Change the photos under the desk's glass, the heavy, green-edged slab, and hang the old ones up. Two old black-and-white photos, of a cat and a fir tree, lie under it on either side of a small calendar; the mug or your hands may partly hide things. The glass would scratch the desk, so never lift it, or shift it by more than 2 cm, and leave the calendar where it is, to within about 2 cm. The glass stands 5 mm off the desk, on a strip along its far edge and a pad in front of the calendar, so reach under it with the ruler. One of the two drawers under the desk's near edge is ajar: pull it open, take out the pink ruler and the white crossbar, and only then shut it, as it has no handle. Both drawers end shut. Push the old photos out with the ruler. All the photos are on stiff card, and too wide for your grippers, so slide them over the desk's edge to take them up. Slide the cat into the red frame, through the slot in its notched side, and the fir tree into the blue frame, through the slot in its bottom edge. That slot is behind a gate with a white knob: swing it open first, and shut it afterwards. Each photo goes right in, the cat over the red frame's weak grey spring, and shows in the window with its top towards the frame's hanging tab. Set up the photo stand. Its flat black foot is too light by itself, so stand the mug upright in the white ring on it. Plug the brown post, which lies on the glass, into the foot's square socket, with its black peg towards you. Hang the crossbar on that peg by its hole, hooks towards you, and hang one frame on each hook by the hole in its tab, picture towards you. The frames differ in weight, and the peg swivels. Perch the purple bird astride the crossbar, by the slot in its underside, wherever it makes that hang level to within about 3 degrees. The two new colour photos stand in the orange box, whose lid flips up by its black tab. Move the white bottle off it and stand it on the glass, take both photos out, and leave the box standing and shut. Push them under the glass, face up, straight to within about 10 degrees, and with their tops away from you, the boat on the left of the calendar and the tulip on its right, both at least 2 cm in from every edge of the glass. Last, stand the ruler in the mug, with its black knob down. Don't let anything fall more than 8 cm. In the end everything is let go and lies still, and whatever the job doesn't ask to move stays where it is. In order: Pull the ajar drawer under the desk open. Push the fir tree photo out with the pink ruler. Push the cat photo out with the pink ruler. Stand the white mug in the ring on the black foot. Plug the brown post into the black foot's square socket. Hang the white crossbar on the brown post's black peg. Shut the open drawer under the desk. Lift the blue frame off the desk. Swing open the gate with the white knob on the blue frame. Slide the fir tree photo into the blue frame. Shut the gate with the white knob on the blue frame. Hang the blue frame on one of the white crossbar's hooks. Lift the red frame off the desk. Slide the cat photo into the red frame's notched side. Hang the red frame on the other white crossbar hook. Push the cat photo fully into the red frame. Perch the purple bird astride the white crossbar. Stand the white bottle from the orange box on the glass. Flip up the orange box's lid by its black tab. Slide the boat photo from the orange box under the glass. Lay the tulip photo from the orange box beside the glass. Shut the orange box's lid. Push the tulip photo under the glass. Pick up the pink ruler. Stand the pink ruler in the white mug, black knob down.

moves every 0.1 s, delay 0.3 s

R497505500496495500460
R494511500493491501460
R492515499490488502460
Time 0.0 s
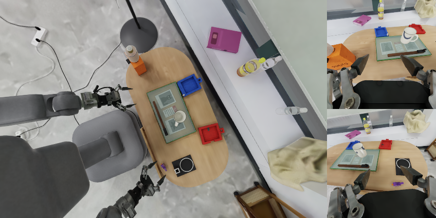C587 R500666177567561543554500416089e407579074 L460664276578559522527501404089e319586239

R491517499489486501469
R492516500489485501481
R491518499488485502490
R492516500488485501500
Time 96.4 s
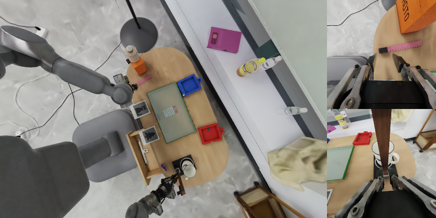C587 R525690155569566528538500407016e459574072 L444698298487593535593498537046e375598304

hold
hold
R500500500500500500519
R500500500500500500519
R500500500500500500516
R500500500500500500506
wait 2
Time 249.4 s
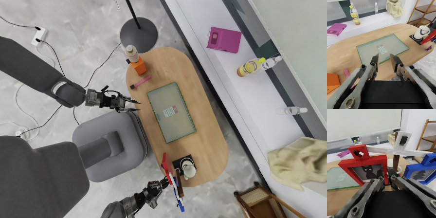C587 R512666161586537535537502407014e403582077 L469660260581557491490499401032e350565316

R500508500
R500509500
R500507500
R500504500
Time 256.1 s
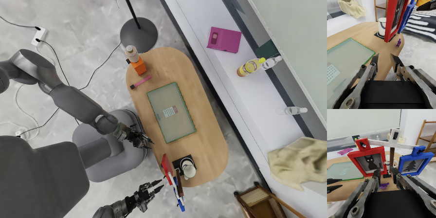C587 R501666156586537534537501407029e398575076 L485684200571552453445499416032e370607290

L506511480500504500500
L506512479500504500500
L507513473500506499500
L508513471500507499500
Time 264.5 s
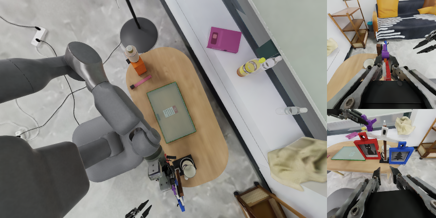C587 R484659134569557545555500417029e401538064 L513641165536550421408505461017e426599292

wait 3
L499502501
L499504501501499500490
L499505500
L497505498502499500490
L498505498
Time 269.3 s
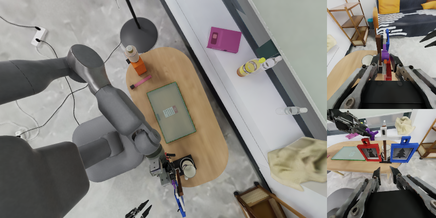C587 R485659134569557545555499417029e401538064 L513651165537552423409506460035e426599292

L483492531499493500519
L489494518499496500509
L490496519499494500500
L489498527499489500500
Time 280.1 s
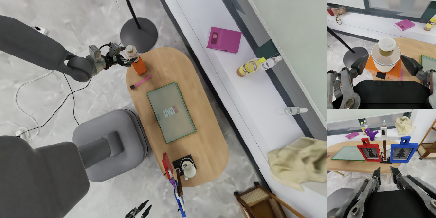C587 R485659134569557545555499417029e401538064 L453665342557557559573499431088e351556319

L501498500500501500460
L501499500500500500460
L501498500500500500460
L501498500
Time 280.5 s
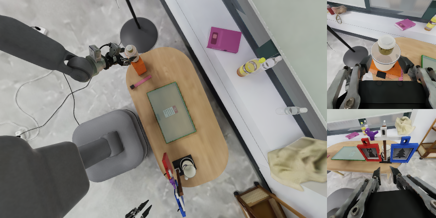C587 R485659134569557545555499417029e401538064 L453665342556558559573499432067e351556319

L502498500
L505484497
L508471495
L521476486501503499490
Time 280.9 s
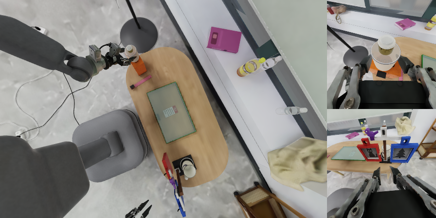C587 R485659134569557545555499417029e401538064 L452666342556558559573499432067e351556320

L530490479500504499490
L532498476499503499490
L533496479500503498490
L533497478500503498490
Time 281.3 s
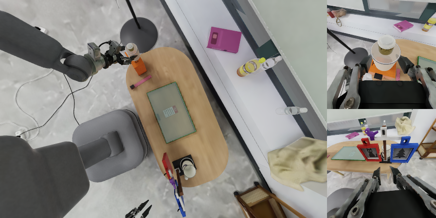C587 R485659134569557545555499417029e401538064 L457659338557558558571501430067e352554320

L532498478500503499490
L531501479500503499490
L531503480500503499490
L529506480500503500490e510533486
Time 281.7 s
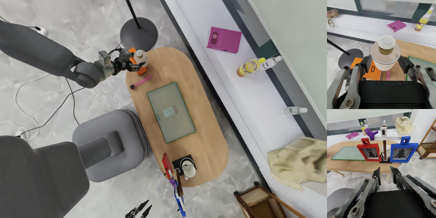C587 R485659134569557545555499417029e401538064 L470659329560558555568500427067e354567317

L529508481500503500490e511533484
L528511483500502499490
L528512483500502499490
L527516482500503500490
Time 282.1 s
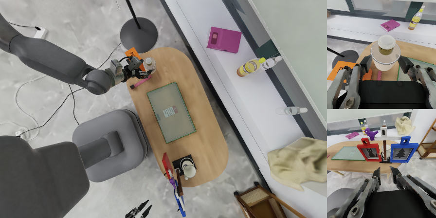C587 R485659134569557545555499417029e401538064 L482661320562558552564500423066e359580313

L526518483500503500490
L525520484500503500490
L524521484
L524522485500502500490
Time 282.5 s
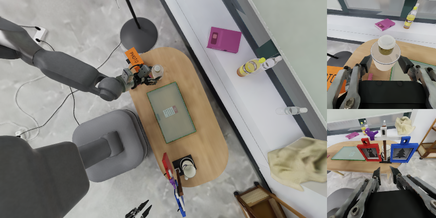C587 R485659134569557545555499417029e401538064 L493667313565558550561499421066e366591307

L524522484500503500490
L523522486501503500490e518520481
L523522485e518519480
L521522486500501500490
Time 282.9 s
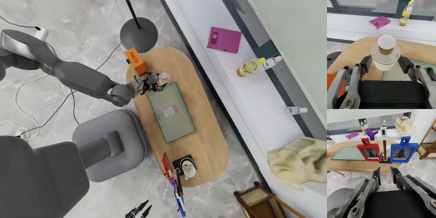C587 R485659134569557545555499417029e401538064 L503676306567558547558499419066e374600301

L514513493
L510512496500501500490
L511513495
L511513493500502499490
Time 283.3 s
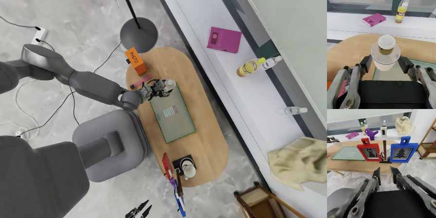C587 R485659134569557545555499417029e401538064 L512684299568558545556499417066e381607294

L509510495
L506508498
L505506497
L503506499
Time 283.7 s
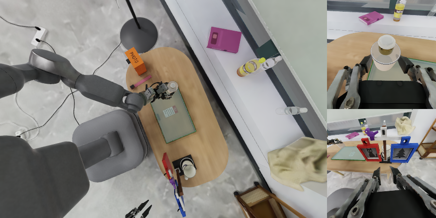C587 R485659134569557545555499417029e401538064 L515690297569558544554499416066e385609291

L502506501
L502506501
L502506500
L502504500
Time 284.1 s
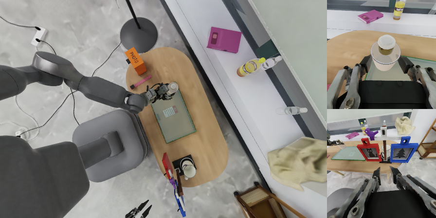C587 R485659134569557545555499417029e401538064 L516693296569558544554499416066e387610290

L502501500
L502498500
L502498500
L502498499
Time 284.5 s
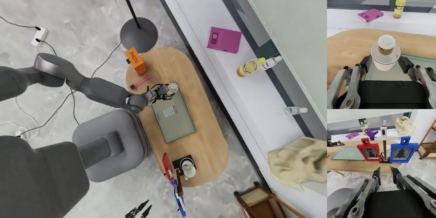C587 R485659134569557545555499417029e401538064 L516696296569558544554499416066e388611289

L502498499
L502498500
L502498500
L502498500
L502498500
L502498500
L502499500
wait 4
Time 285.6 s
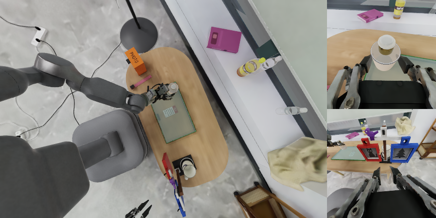C587 R485659134569557545555499417029e401538064 L517695296569557544554499416066e388611289

hold
hold
L500499500500500500523
L500499500500500500523
L500500500500500500520
L500500500500500500508
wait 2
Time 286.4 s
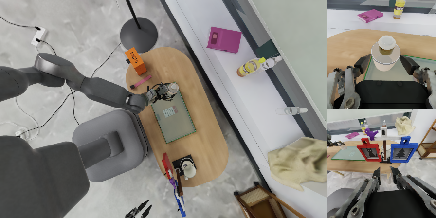C587 R485659134569557545555499417029e401538064 L517695296569557544554499416084e388611289

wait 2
L488491492500501502500
L476481485499502504500
L467476484501504505500
L464475488505505505500
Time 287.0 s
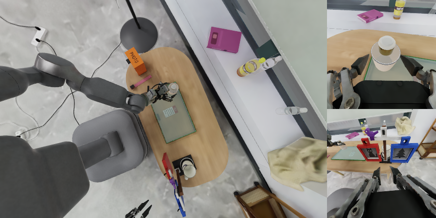C587 R485659134569557545555499417029e401538064 L516695296569558544554499416088e387610290

L466481500510506505500
L470488508514507504500
L470491514516506504500e481489508
L469493514516506505500e481490507
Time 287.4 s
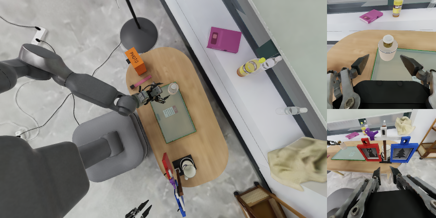C587 R485659134569557545555499417029e401538064 L504686293567560544549508413088e378606295

L469493514516505505500
L469492516517505505500
L469493514516506505500
L469493515516506505500
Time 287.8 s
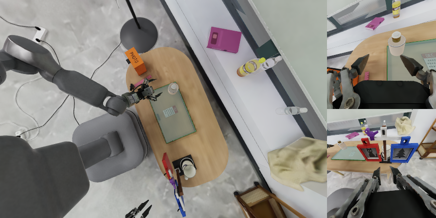C587 R485659134569557545555499417029e401538064 L493681299568553551541531414088e371601299

L469494516516506505500
L469496515516506505500
L469497516517505505500
L469499516517505505500
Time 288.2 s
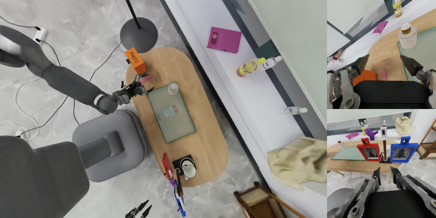C587 R485659134569557545555499417029e401538064 L481677305569543557531554422088e365595303

L468501517516505505500
L467502518517505506500e484491500
L468504518517505506500e483493497
L467505520517505505500
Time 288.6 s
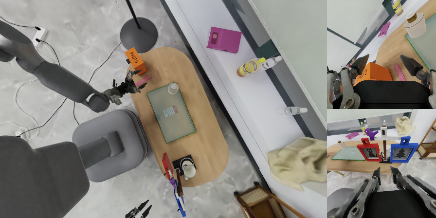C587 R485659134569557545555499417029e401538064 L470674311572533561522573435088e361590306

L468504522518505505500
L467506520517505506500
L468506518517505506500
L469505518517505505500e485499493
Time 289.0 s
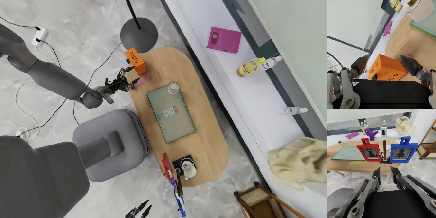C587 R485659134569557545555499417029e401538064 L459674317575522562512588453088e356588306

L479504513510503503500e485500491
L480505513508501503500
L484501511510502503500
L482503511510502503500
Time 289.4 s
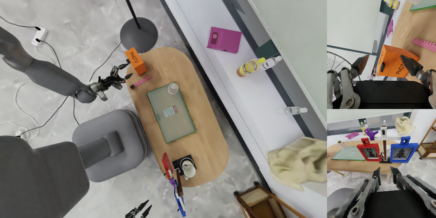C587 R485659134569557545555499417029e401538064 L448675323579514560503596474088e353586305

L485503507507502502500e490501493
L488503506505502502500e488501491
L489502507505501502500
L490501507505501502500
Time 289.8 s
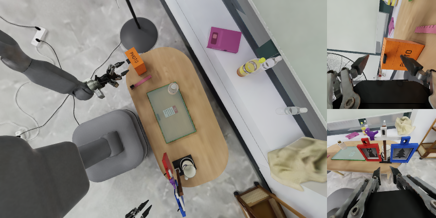C587 R485659134569557545555499417029e401538064 L442675327581509558500599486088e351586303

L491501505504501501500
L492501505504501501500e492502492
L492502504504501502500e490502491
L492501505
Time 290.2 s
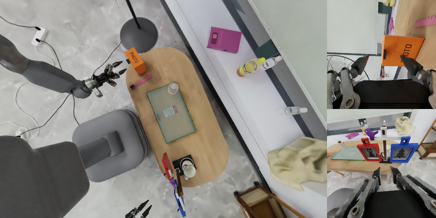C587 R485659134569557545555499417029e401538064 L439676329582507557498600492088e348587301

L495500504
L498500502
L498500502
L498500502
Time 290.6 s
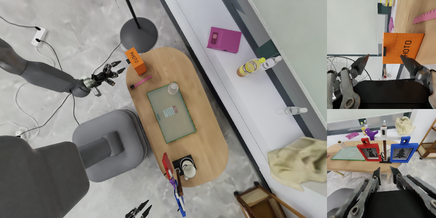C587 R485659134569557545555499417029e401538064 L437676329583506556496600496088e346587299

hold
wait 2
L500500501501500500460
L500500500500500500460
L501500500500500500460
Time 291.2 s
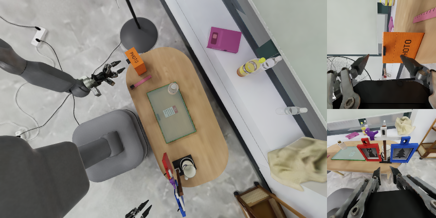C587 R485659134569557545555499417029e401538064 L436676330582506556496600496088e345587299

L501500499500500499460
L501500499500500499472
L501500499500500500484
L502499499500500500495
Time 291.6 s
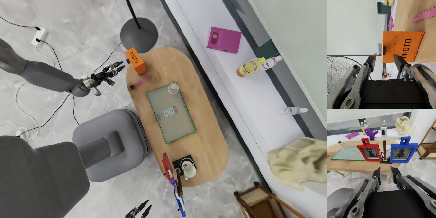C587 R485659134569557545555499417029e401538064 L436676330582505556496600497043e345587299

L502499499
L502500499
hold
hold
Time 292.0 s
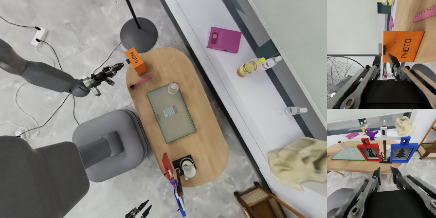C587 R485659134569557545555499417029e401538064 L436676330582505556496600497021e346587299

hold
L508500504
L512500507499501500500
L513499508500502499500
L510499508e499502497
L505501505e496503494
L502501504
L503502503
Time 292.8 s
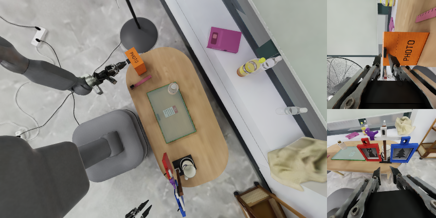C587 R485659134569557545555499417029e401538064 L440676332584505555496600497021e347588299

L506501503
L507500504
L507500504
L505500502e496502495
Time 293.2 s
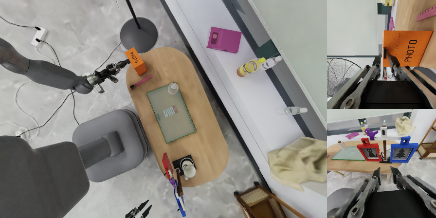C587 R485659134569557545555499417029e401538064 L442677334583505555496600497021e346589298

L502500500e495502494
L498501500
L499502500
hold
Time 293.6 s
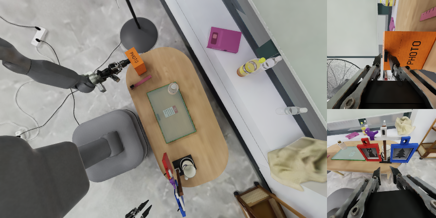C587 R485659134569557545555499417029e401538064 L444676335584505555496600497021e347589298

hold
hold
L500500499499501500479
L500500499500501500479
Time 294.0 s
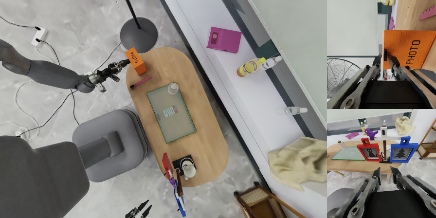C587 R485659134569557545555499417029e401538064 L444677336583505555496600497021e346590297

L500500500500500500487
L499500500500500500493
L499500500500500500493
L499501500500500500493
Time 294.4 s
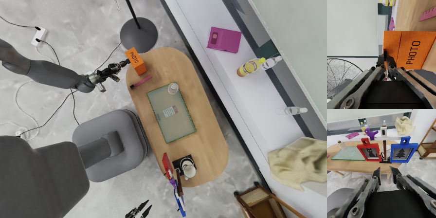C587 R485659134569557545555499417029e401538064 L444677336584505554496600497008e346589298

L502497501497500506493
L504493502493500511493
L505490502490500514493
L506489500489500516493
L508489500489500516493
L509490499489501516493
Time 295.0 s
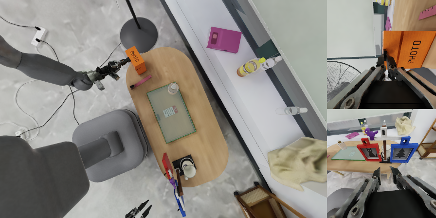C587 R485659134569557545555499417029e401538064 L445675337583516554486599491008e345580304

L510491500489501516493
L510491500489500517493
L511491500489500517493
L511492501489501516493
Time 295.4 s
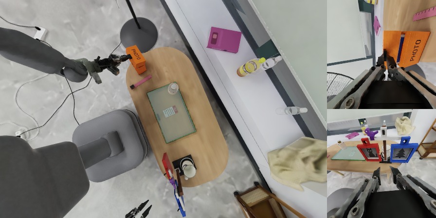C587 R485659134569557545555499417029e401538064 L448671340575543550464590477008e347561315

L512493502489501516493
L513494503489500516493
L513495504489500515493
L514495504490500515493
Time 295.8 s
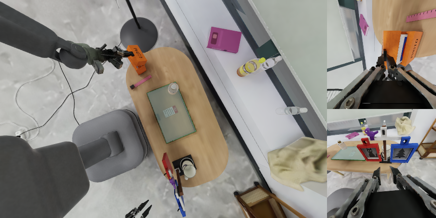C587 R485659134569557545555499417029e401538064 L452668342562567541443574463008e352546322

L514496507490500516493
L515497509490499515493
L516498510490499514493
L517499511490499515493
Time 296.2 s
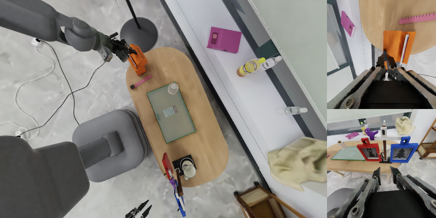C587 R485659134569557545555499417029e401538064 L457667344543586528428551454008e354546322

L517500512490499515493
L517500513491499514493
L517501513491499515493
L516502513491498515493
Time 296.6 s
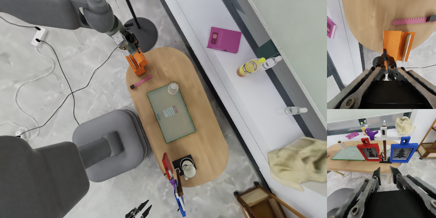C587 R485659134569557545555499417029e401538064 L461667346520597513418524448008e363562322

L512500511495498508493
L508501510496498507493
L505503507495499509493
L508504505495499508493e538495501
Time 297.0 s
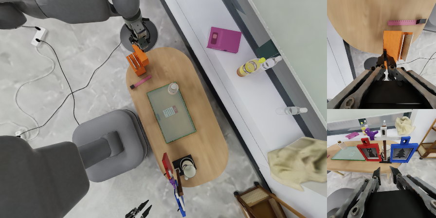C587 R485659134569557545555499417029e401538064 L467669349500600500416500446008e383574322

L505502505496499506493e529490503
L502502507497500507493
L503503506496500507493
L505503505496499507493
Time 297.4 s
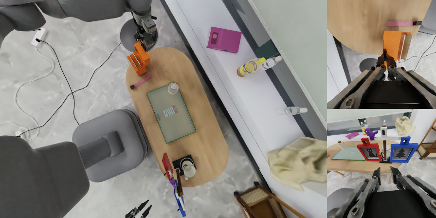C587 R485659134569557545555499417029e401538064 L469670351489599493417487446008e397575322

L503501505497499506493e531486498
L500499505499499503493
L498499505
L498500502
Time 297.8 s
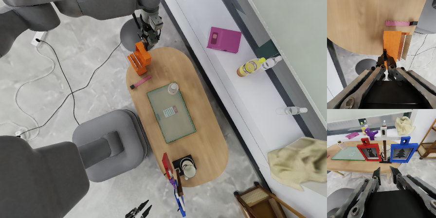C587 R485659134569557545555499417029e401538064 L471671352480597487418476448008e410573320

L499500502
L499500502
L499499501
L499499501
hold
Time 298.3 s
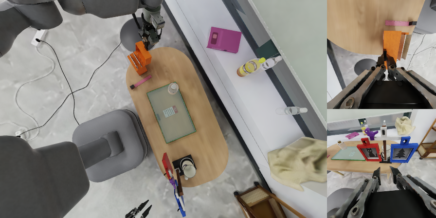C587 R485659134569557545555499417029e401538064 L471671352478597486419474447008e413571320

L499499501500500500514
L499499501500500500513
L499499501500500500511
hold
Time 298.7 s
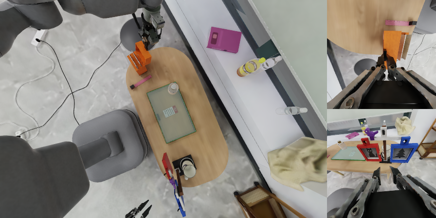C587 R485659134569557545555499417029e401538064 L471671353478597486419474447009e413571320

hold
hold
hold
L502487501
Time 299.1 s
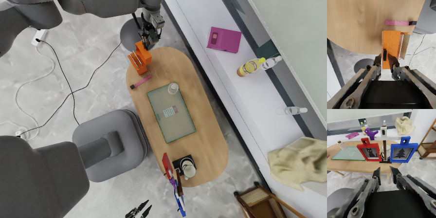C587 R485659134569557545555499417029e401538064 L471671353478597486419474447020e413571321

L504474502
L492474497501500501500
L477481489
L476489487
L479500483499502501500e478487508
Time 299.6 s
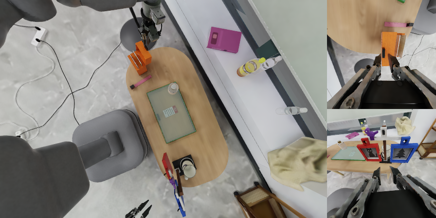C587 R485659134569557545555499417029e401538064 L471665352479597485420474447020e411566323

L478509481e482488506
L476510487
L483507490500501501500
L488509490
